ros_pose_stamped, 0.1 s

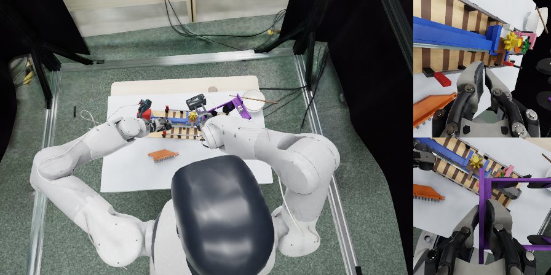R 428 -3 251, 54 17 -83, 38 -93 5, 6. L 486 153 118, 39 -63 -67, 12 -69 72, 0. Camera 9 16 1235, 33 -2 -94, -5 -100 0
right_pose: {position: {x: 0.4282, y: -0.0031, z: 0.2512}, orientation: {x: -0.936, y: -0.191, z: -0.293, w: 0.031}}
right_gripper: {position: 0.0063}
left_pose: {position: {x: 0.4857, y: 0.1525, z: 0.1181}, orientation: {x: 0.904, y: 0.134, z: 0.159, w: 0.373}}
left_gripper: {position: 0.0000}

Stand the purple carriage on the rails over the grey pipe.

right_pose: {position: {x: 0.4524, y: 0.0192, z: 0.2518}, orientation: {x: -0.939, y: -0.133, z: -0.316, w: 0.017}}
right_gripper: {position: 0.0000}
left_pose: {position: {x: 0.4859, y: 0.1527, z: 0.1182}, orientation: {x: 0.904, y: 0.134, z: 0.159, w: 0.373}}
